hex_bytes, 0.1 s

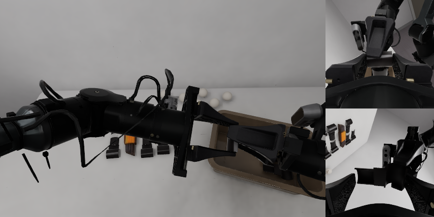R 131 287 180, -87 18 47, -37 -85 -37, 86. L 102 265 165, 97 20 -11, -19 47 -86, 42. Camera 586, -1 75 66, 100 2 0

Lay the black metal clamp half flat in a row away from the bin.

800800800800800800023800800800800800800A61
